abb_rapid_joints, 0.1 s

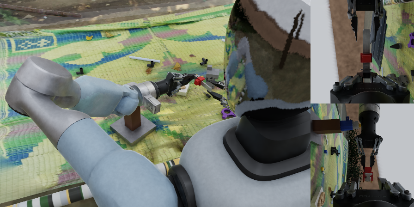R joints 58 19 -138 120 -7 -11 56, 482 -187 227, 83 56 5, -1 -8 100, 41. L joints -44 -64 105 -88 1 -14 -36, 555 -144 231, 28 -95 -10, 1 11 -99, 16. Camera -243 272 883, 71 -24 -66, -32 -95 0
T_ROB_R: MoveAbsJ [58.3,19.1,-137.5,119.6,-7.0,-10.6,56.0], vmax, fine, tool0;
T_ROB_R: g_MoveTo 41.2;
T_ROB_L: MoveAbsJ [-44.1,-64.3,105.2,-88.3,0.8,-13.8,-36.4], vmax, fine, tool0;
T_ROB_L: g_MoveTo 15.9;

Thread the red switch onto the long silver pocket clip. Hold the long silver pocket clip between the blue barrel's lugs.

T_ROB_R: MoveAbsJ [58.9,17.4,-137.9,120.0,-8.4,-10.1,54.9], vmax, fine, tool0;
T_ROB_R: g_MoveTo 41.9;
T_ROB_L: g_MoveTo 0.0;
